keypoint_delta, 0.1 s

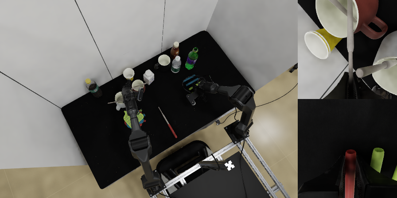R 308 1347 434, 6 100 6, -56 -2 83, 13. L -160 1215 439, -20 81 55, -23 51 -83, 4. Camera 1362, -1 96 29, 100 1 0

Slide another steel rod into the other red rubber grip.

R500491499495499510509500489 L496483493498494511496497503
